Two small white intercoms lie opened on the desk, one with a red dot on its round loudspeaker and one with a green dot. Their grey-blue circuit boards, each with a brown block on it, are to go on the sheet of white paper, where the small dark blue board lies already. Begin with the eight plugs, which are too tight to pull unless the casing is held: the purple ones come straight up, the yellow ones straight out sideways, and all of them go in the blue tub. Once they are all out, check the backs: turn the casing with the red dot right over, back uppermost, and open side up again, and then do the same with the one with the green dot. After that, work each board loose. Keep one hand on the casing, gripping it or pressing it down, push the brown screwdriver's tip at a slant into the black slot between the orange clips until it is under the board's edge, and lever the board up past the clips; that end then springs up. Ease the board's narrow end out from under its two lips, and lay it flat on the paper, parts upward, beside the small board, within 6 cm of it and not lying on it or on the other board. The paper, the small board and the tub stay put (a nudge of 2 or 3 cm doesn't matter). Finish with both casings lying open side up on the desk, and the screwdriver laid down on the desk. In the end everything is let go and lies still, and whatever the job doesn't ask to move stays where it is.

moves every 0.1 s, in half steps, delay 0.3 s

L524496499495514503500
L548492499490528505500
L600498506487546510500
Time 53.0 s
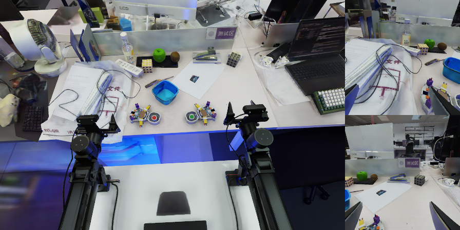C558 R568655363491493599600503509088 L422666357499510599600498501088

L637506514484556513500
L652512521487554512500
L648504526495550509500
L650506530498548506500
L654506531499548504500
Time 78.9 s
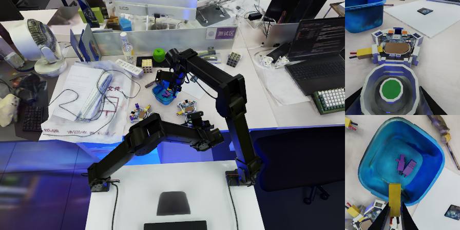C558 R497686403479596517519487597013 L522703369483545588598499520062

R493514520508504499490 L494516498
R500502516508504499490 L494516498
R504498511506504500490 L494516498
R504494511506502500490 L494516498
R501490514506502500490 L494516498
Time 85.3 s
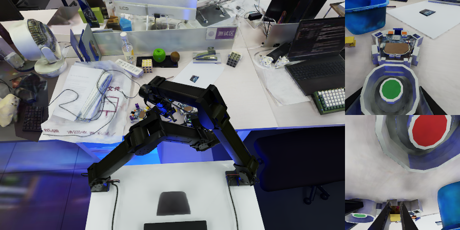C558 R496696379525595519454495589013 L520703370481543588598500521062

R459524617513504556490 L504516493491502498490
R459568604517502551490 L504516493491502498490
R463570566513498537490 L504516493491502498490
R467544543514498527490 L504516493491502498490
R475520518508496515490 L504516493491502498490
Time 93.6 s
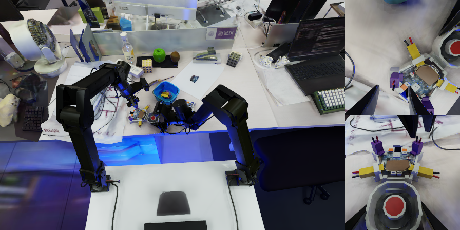C558 R473703373413544524527501596062 L450691389519598509544499410035

R507516498498502493490 L496540505
R507516498498502493490 L502538507
R507516498498502493490 L502522510
R507516498498502493490 L499508507
R507516498498502493490 L500500506
R507516498498502493490
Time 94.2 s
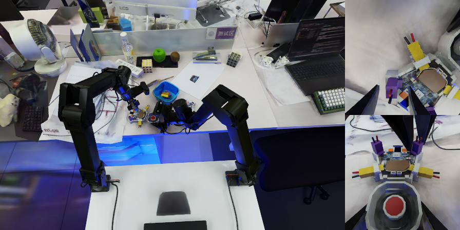C558 R473703373413544524527501596062 L450698389519598507544498410035

R507516498498502493490
R507516498498502493490
R507516498498502493490
R507516498498502493490
R507516498498502493490
R507516498498502493490 L500500500502500501466
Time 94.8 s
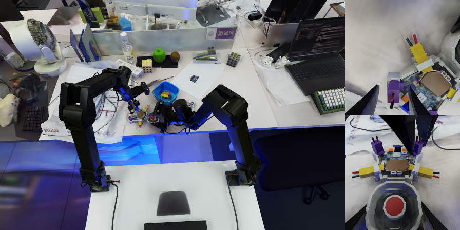C558 R473703373413544524527501596062 L450699390519598508544499410035

R507516498498502493490 L500500500500500500466
R507516498498502493490 L500498500500500500480
R508516496498502493490 L497498503502500501489
R507516498497502495490 L497498503502500501489
R507516498497502495490 L497498503502500501489
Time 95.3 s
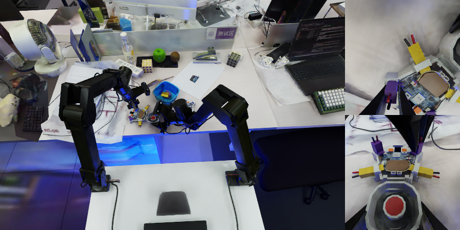C558 R473703373413544524527501596062 L450699389518598507544499410012

R507516498498502493490
R507516498498502493490
R507516498497502495490 L499494502
R508516496497502495490 L499490502
R507516498497502495490 L499484502
R507516498497502495490 L500478500
R507516498495502493490 L502472501
R508516496495502493490 L502468501
R508516496497502495490 L500466500
R508514496497502495490 L501466493
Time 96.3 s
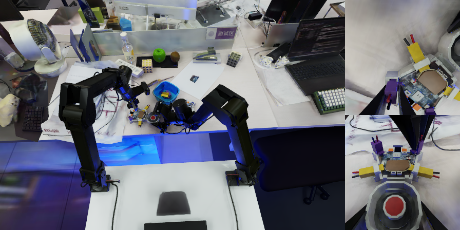C558 R472703373413544524527500596062 L450696389518598508544499410012

R508514496497502495490 L518444500500502506490
R508516496497502495490 L536426510504504514490
R508516496497502495490 L582428530512508526490
R508514496497502495490 L610450540516508534490
R508514496497502495490 L629490549520508538490
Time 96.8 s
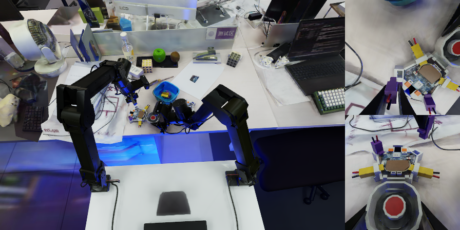C558 R472703373413544524527500596062 L451686392514598512543504410012

R508516496497502495490 L625516553524504536490
R508516496497502495490 L598558546525502529490
R508514496497502495490 L573586535525500523490
R508514496497502495490 L539580525517500514490
R508514496497502495490 L514564517510498506490
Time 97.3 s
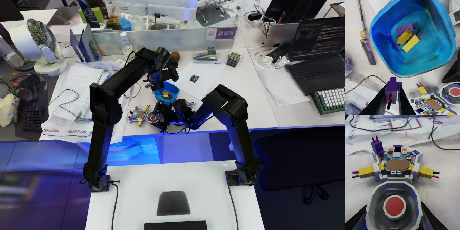C558 R472703373413544524527500596062 L480680405492595530530531410012

R508516496497502495490 L502530507
R508516496497502495490 L500510506
R508516496497502495490 L499504502
R508514496497502495490 L500504500
R508514496497502495490 L498504499
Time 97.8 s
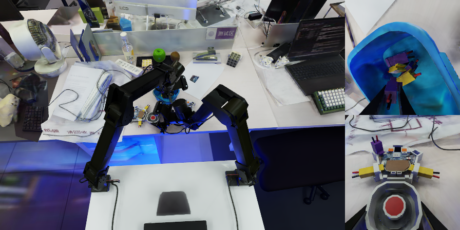C558 R472703373413544524527500596062 L487694409484590540526543413012

R508516496497502495490 L498504499
R508516496497502495490 L498504499
R508514496497502495490 L498504499
R508514496497502495490
R508516496497502495490
R508516496497502495490
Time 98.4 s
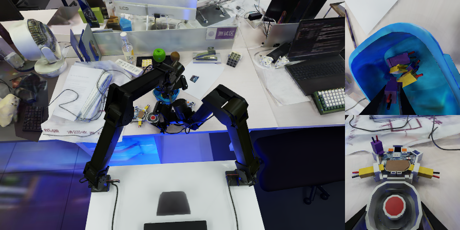C558 R472703373413544524527500596062 L487694409484590540526543413012

R508514496497502495490
R508514496497502495490 L500500500500500500523
R508516496497502495490 L500500500500500500523
R508516496497502495490 L500500500500500500517
R508514496497502495490
R508514496497502495490
R508516496497502495490
R508516496497502495490
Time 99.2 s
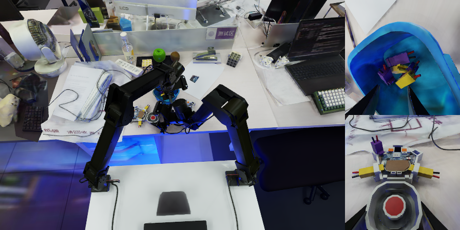C558 R472703373413544524527500596062 L487694409484590540526543413033

R508514496497502495490 L497474497498500499500
R508514496497502495490 L495446496497498497500
R508514496497502495490 L468412470488494490500
R508514496497502495490 L441394445479492485500
R508516496497502495490 L406422416474488478500
